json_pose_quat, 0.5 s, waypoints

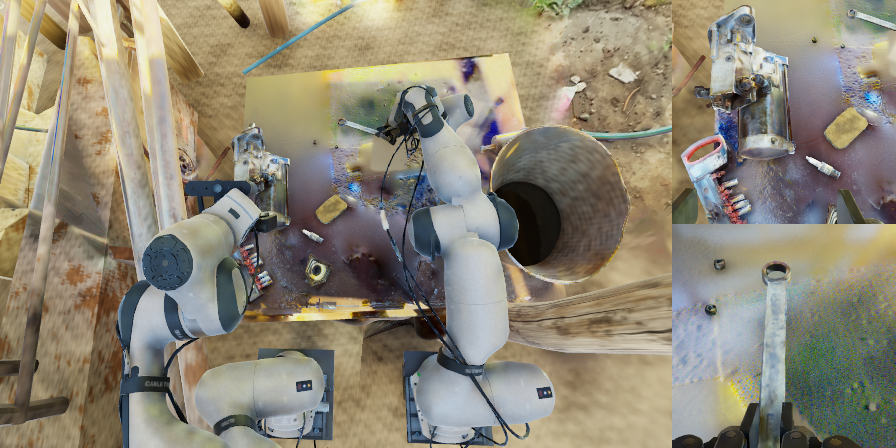R 819 -60 51, 24 68 -70, 95 -31 3, 19. L 353 269 419, 51 0 -86, -1 -100 -1, 89. Camera 75 25 1150, 34 6 -94, 2 -100 -6
{"right": {"position": [0.819, -0.060, 0.051], "rotation": [0.218, -0.742, -0.546, -0.322], "gripper": 0.019}, "left": {"position": [0.353, 0.269, 0.419], "rotation": [0.003, -0.964, 0.004, -0.265], "gripper": 0.089}}

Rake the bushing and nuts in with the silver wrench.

{"right": {"position": [0.844, -0.153, 0.069], "rotation": [0.066, -0.859, -0.332, -0.383], "gripper": 0.000}}
